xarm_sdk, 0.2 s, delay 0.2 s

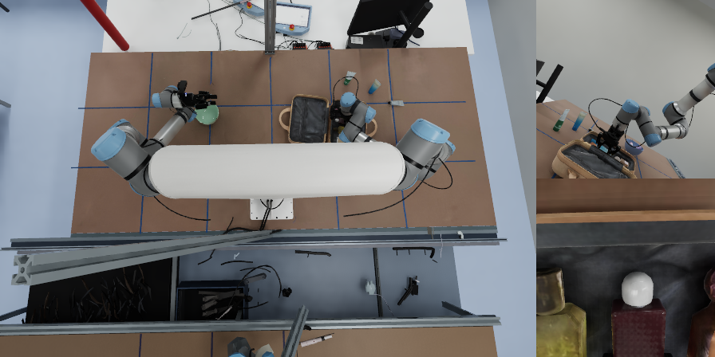R 469 -492 24, 4 -29 -96, 98 -15 9, 47. L 499 298 297, -1 -100 0, -87 1 50, 57. Camera -175 29 1620, 18 0 -98, -3 -100 0
right.set_servo_cartesian([469.4, -491.6, 24.1, 174.7, 16.2, 79.8])
right.set_gripper_position(452)
left.set_servo_cartesian([499.0, 298.3, 296.6, 89.8, -60.1, -0.4])
left.set_gripper_position(550)

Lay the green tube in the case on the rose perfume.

right.set_servo_cartesian([472.6, -492.3, 83.6, 172.6, 13.3, 75.2])
right.set_gripper_position(456)
left.set_servo_cartesian([499.0, 298.3, 296.5, 90.1, -60.1, -0.6])
left.set_gripper_position(549)
